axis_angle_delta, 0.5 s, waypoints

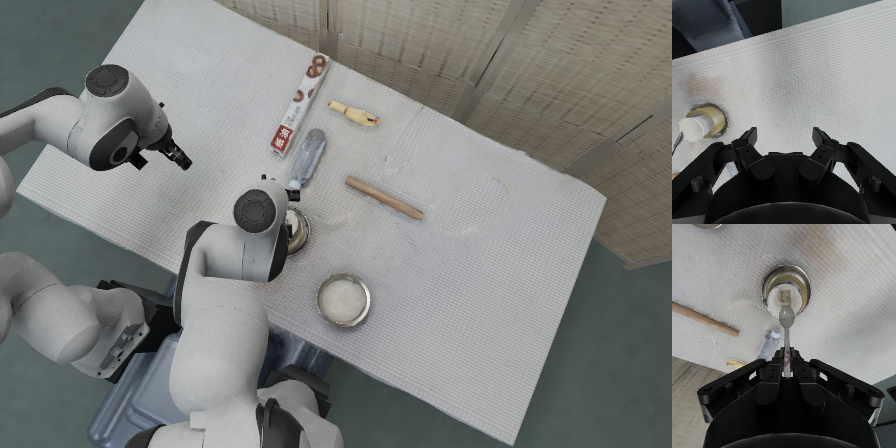R 424 0 204, 32 20 -93, -52 86 0, 8. L 400 256 212, 0 0 -100, 22 98 0, 85. Camera 199 -273 1271, 21 11 -97, 46 -89 0

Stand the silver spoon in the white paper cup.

right position: -0.4 -0.7 -4.0; rotation: -0.55 -0.80 -0.23 0.6; gripper: 0.0
left position: 0.0 0.0 0.0
